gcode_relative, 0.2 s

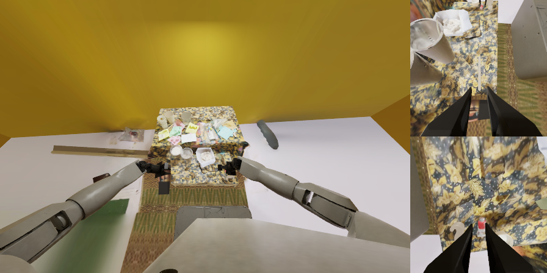R 428 -120 24, 0 22 -98, 100 -1 0, 24. L 404 325 107, 6 -65 -75, -100 -9 -1, 29. Base. Camera 161 59 969, 54 0 -84, 0 -100 0

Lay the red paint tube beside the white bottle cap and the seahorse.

T1 G91 G1 X-4.7 Y7.2 Z46.0 A0.4 B0.3 C0.8 S24.2
T2 G91 G1 X0.0 Y0.0 Z0.0 A0.0 B0.0 C0.0 S30.0
